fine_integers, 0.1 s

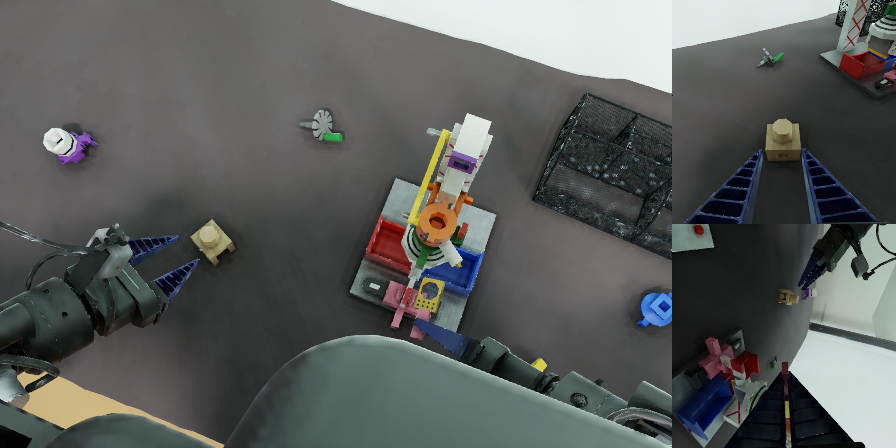R 273 -22 149, 21 88 -42, -7 44 90, 6. L 273 297 64, 81 -41 -43, -45 -89 0, 41. Camera 114 21 892, 30 12 -95, 36 -93 0
27338,-2164,14872,751,24766,15553,584,27268,29714,6361,23941,-5699,15194,4106

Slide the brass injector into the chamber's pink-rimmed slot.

28603,-286,15179,1588,23219,18344,0,27272,29712,6360,23936,-5709,15188,4036
